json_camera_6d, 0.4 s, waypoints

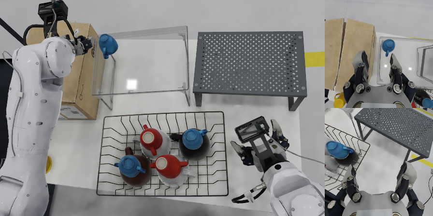R 237 66 721, -14 -52 84, 89 -44 -12, 107. L -240 -196 810, 8 -40 91, 98 -13 -14, 59. Camera 887, -18 -37 -91
{"right": {"position": [0.237, 0.066, 0.721], "rotation": [-0.431, -0.731, -0.530, 0.891, -0.437, -0.121], "gripper": 0.107}, "left": {"position": [-0.240, -0.196, 0.810], "rotation": [-0.178, -0.905, -0.385, 0.981, -0.132, -0.143], "gripper": 0.059}}

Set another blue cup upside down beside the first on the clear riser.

{"right": {"position": [0.187, 0.060, 0.728], "rotation": [-0.722, -0.625, -0.298, 0.627, -0.772, 0.102], "gripper": 0.070}, "left": {"position": [-0.304, -0.093, 0.795], "rotation": [-0.131, -0.839, -0.528, 0.983, -0.040, -0.181], "gripper": 0.106}}
